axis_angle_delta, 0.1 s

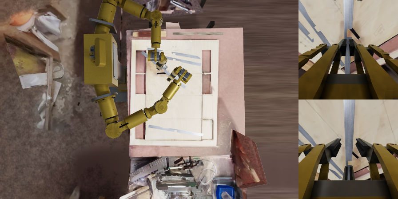R 432 -55 86, -4 4 -100, -65 -76 0, 44. L 347 18 94, 1 -1 -100, -66 -75 0, 8. Camera 278 -312 2025, -2 4 -100, 100 -2 -2

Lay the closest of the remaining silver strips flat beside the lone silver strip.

right position: 0.0 0.0 0.0; rotation: 0.03 0.67 -0.75 0.7; gripper: 0.0
left position: 0.1 0.0 0.0; rotation: -0.10 -0.08 0.99 0.4; gripper: 0.3
